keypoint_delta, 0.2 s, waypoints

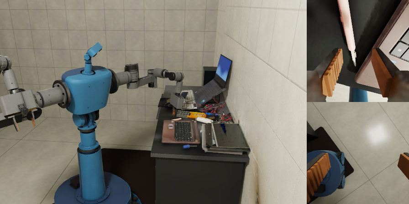R -569 513 1095, 28 93 -25, -67 0 -74, 68. L 157 775 1858, -13 99 -6, 33 -1 -94, 29. Base. Head 35 52. Camera 834, 0 34 94, 100 0 0

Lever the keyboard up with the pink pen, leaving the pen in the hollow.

R500500500500500500500500500 L500500507499500505496499493 B500500500
